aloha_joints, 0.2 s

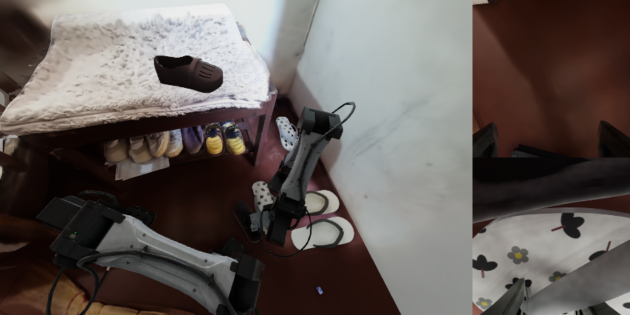R joints 106 89 44 -46 0 56, -64 -11 24, 0 -1 -100, 77 -64 1, 35. L joints 18 73 82 -85 0 0, 223 300 247, 24 7 -97, 31 -95 1, 71. Camera -21 189 750, 30 -42 -86, -79 -61 1
[0.313, 1.272, 1.429, -1.481, 0.006, -0.003, 0.72, 1.856, 1.546, 0.761, -0.795, 0.002, 0.977, 0.36]

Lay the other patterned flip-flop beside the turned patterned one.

[0.313, 1.272, 1.429, -1.481, 0.006, -0.003, 0.74, 1.858, 1.533, 0.770, -0.815, 0.001, 0.979, 0.00]
